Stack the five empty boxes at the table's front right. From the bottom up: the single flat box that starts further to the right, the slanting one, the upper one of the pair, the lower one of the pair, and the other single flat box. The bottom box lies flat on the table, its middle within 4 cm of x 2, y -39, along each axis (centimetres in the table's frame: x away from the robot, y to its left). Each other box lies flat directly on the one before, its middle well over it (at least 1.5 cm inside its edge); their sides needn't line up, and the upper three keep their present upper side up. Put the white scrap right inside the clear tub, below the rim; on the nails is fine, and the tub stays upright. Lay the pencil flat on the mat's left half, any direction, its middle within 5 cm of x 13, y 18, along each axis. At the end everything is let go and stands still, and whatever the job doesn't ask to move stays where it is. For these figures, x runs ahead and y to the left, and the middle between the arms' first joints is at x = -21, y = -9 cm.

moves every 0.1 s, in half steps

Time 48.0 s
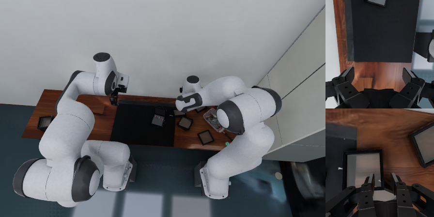C561 R542769394500600497600500510029e573625320 L433712382498600500494500400085e427627263

R498544510
R499536512
R498530513
R498522513
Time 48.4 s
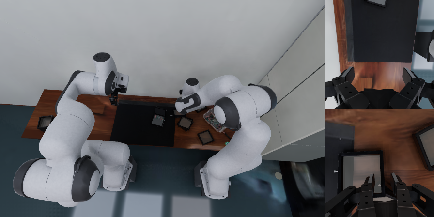C561 R541774394500600496600501510029e571627324 L433712382498600500494500400085e427627263

R499514512
R499510512
R499506512
R501504511504496498471
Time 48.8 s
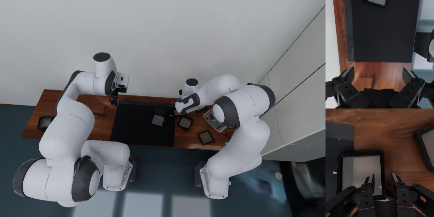C561 R541775394500600496600501510029e571628325 L433712382498600500494500400085e427627263

R501504511504496498471
R502506508504498498475
R501506506502500499485
R502506504502500499493
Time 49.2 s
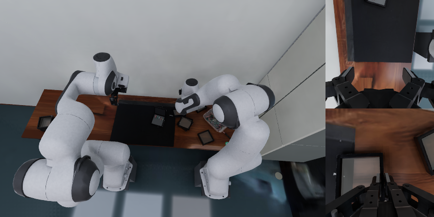C561 R541776395500600497599500512007e571628326 L433712382498600500494500400085e427627263

R504506503502500499493
R503492501502502499493
R503480501
R502464499
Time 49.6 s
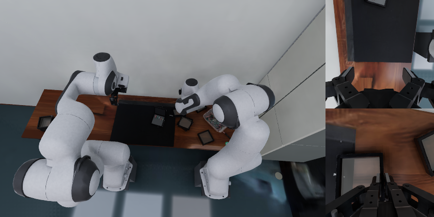C561 R541775396500600498599500512007e571628325 L433712382498600500494500400085e427627263

R504448498
R504442495
R504442491
R505454488
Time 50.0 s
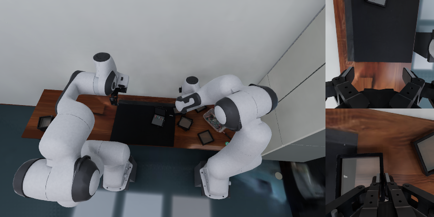C561 R541771398500600500599500512007e572627323 L433712382498600500494500400085e427627263

R503466485
R505474484
R504480482
R504480482
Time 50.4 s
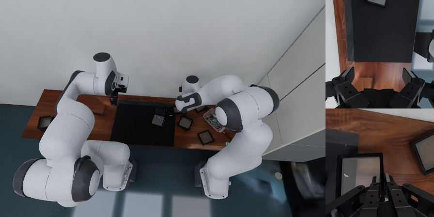C561 R541770398500600500599500512007e572626321 L433712382498600500494500400085e427627263

R504480482
R503482485
R501486488
R499492489
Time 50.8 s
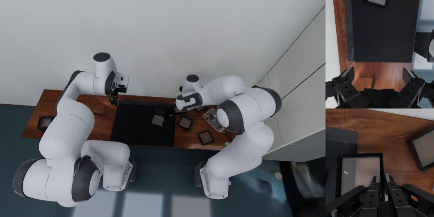C561 R542767396501600499599500511007e573625319 L433712382498600500494500400085e427627263

R498498492
R497502495
R496504497
R496504500
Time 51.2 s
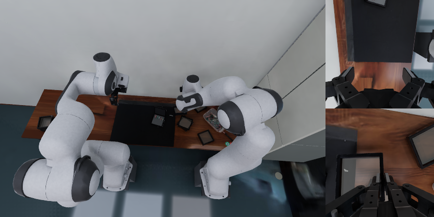C561 R542767395501600498599500511007e573625318 L433712382498600500494500400085e427627263

R496502502
R497502504
R497502504
R497502504
R497502504
R497502504
R500502504
R500502504
R500502504
R500502504
R500502504
R500502504
R505500493499514498493
R510498481497528495493
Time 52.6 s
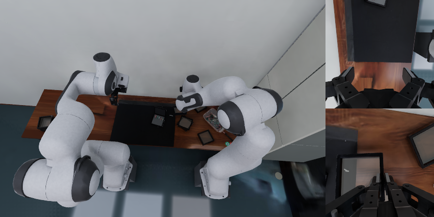C561 R541767395500600498600500510007e573625318 L433712382498600500494500400085e427627263

R523492454494556489493
R537486429493578486493
R548480407493596479493
R555472394495606473493
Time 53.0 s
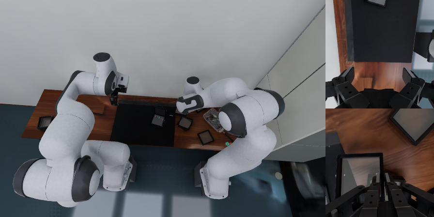C561 R544768389503600494597496475007e574624316 L433712382498600500494500400085e427627263

R561468389499610469493
R562470386501612468493
R562474386505614466493
R562480386506614465493
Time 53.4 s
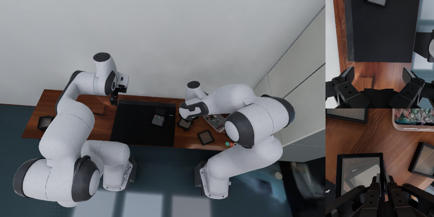C561 R552765374512598486560481422007e577621306 L433712382498600500494500400085e427627263

R562482386510612463493
R563484388513610459493
R564486390516610458493
R568488392517610455493
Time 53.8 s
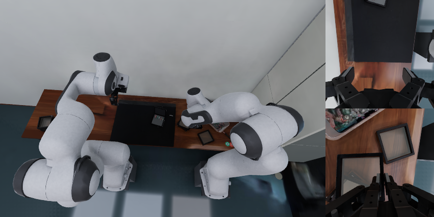C561 R557765361519596481511478403007e578619298 L433712382498600500494500400085e427627263

R569496396519608454493
R569504400520604453493
R563524413519588458493
R554542426517572464493
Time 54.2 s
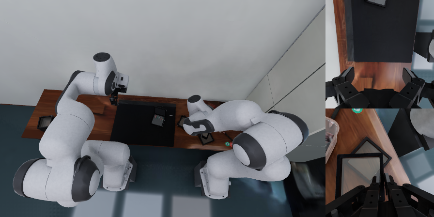C561 R564767346528593474451491413007e578619291 L433712382498600500494500400085e427627263

R542546451514546475493
R531548473510526484493
R521544484506512490493
R514540493503506492493
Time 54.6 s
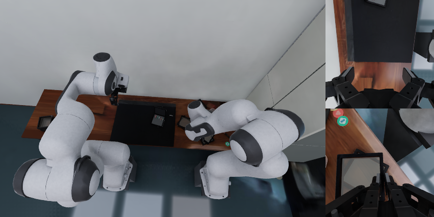C561 R568773341531592475439499421007e577619294 L433712382498600500494500400085e427627263

R512530493502504495493
R511520494
R509512495
R508506498
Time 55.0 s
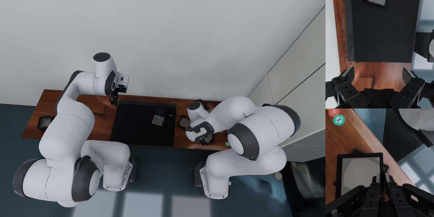C561 R568775341531592474437499422007e576620298 L433712382498600500494500400085e427627263

R509504500
R508504498
R505504497
R503502496
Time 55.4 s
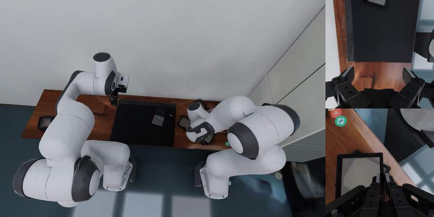C561 R569776341532591475437500422007e576620299 L433712382498600500494500400085e427627263

hold
hold
hold
hold
R502498499500500500515
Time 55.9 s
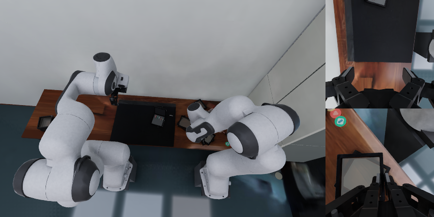C561 R569776341532591474437500422008e576620299 L433712382498600500494500400085e427627263

R502496499500500500515
R500490500500500500514
R500486500
R498466505
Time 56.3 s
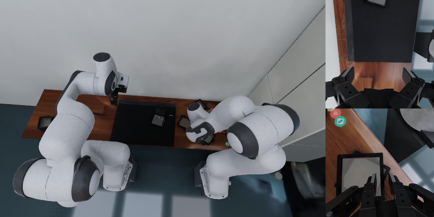C561 R569776341532591475437500422022e576620298 L433712382498600500494500400085e427627263

R496444509500498500500
R472440546501490506500
R448442586503482510500
R425452619505476513504
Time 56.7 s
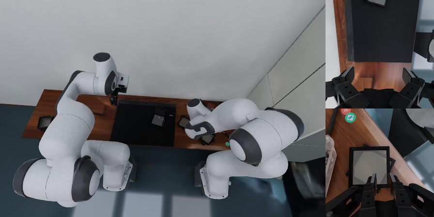C561 R566770349531593480441502420023e577619294 L433712382498600500494500400085e427627263

R412464634503474514500
R408476639500472513506
R409486641498470513500
R419494626496472509500
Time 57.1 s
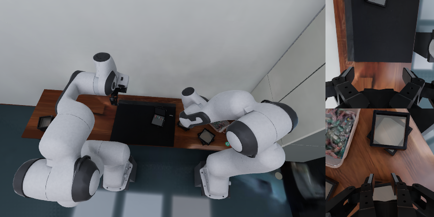C561 R554764369526596489451503413030e575620302 L433712382498600500494500400085e427627263

R426498613496476509500
R445502585496482505500
R459500564495484503500
R476500540496488500500
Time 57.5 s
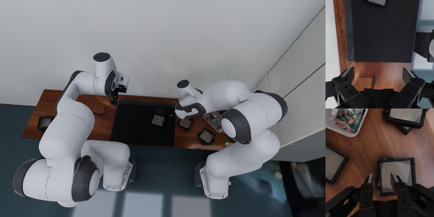C561 R546765382523597491458502409030e574622312 L433712382498600500494500400085e427627263

R486498521496492500500
R492496511495494498500
R497494506495494498500
R497492506495494498500
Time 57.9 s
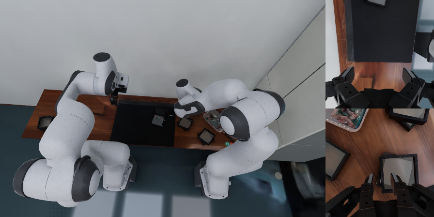C561 R545765383523597491459502409030e574623314 L433712382498600500494500400085e427627263

R497492504495494498500
R497492504
R496496502
hold
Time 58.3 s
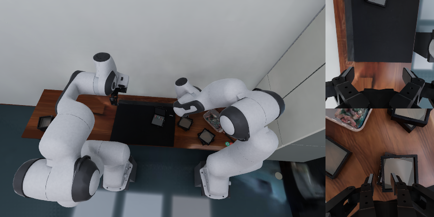C561 R545764384524596490461501408030e573623314 L433712382498600500494500400085e427627263

hold
hold
hold
hold
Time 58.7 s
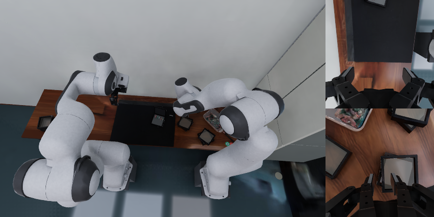C561 R545764384525596490461500408030e573623315 L433712382498600500494500400085e427627263

hold
hold
hold
hold
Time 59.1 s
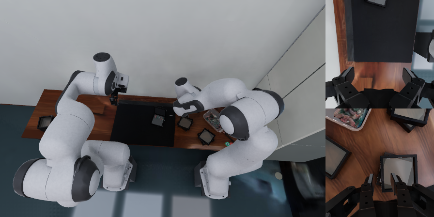C561 R545764384524596489461500408030e573624315 L433712382498600500494500400085e427627263

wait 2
R500516500
R500532500
R500550500
R500562500
R499560503
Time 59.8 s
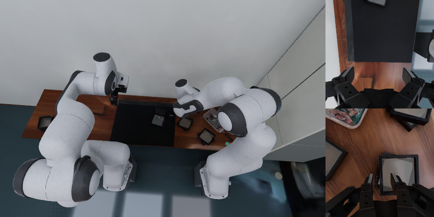C561 R545769383524596488461498408030e573625319 L433712382498600500494500400085e427627263

R500554504506500499500
R498544505506500499500
R497536508506500499500
R497524506506500499500
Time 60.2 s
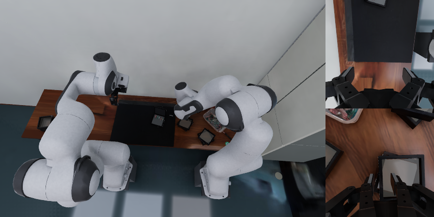C561 R545775382524596488462498408030e572627323 L433712382498600500494500400085e427627263

R497516508506500499500
R496512509506502499500
R497510511506502499500
R497508511506502499470
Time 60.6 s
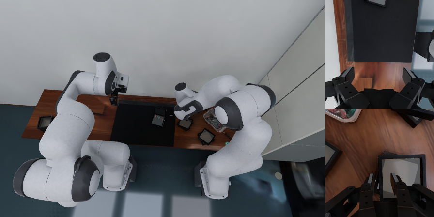C561 R545776382524596488462498408030e572627324 L433712382498600500494500400085e427627263

R497508508506500499470
R497508508506500499475
R497508508506500499485
R497510506504502500493
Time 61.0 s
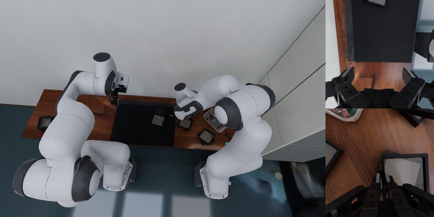C561 R545776383525596489462500408007e572627324 L433712382498600500494500400085e427627263

R497510504503502501493
R498496501501502502493
R498484501
R498468501
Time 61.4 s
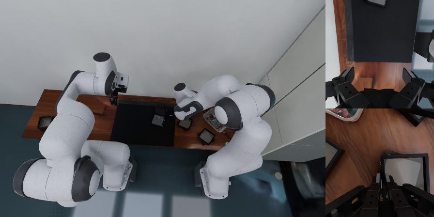C561 R545776383525596490462500408007e572627324 L433712382498600500494500400085e427627263

R498450501
R501446497
R503444492
R503456489
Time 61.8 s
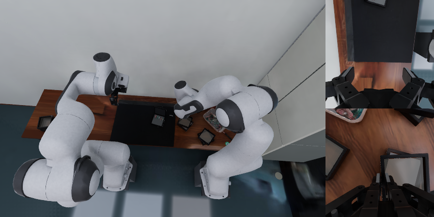C561 R545772385524597491460502408007e572626322 L433712382498600500494500400085e427627263

R501468486
R502478483
R501482481
R501484481
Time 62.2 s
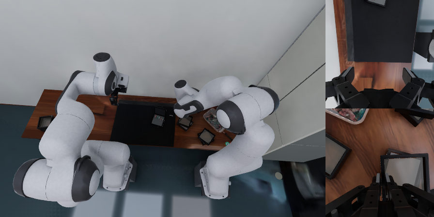C561 R544770385524597491460502408007e572625320 L433712382498600500494500400085e427627263

R501484481
R503484485
R504486491
R506492495
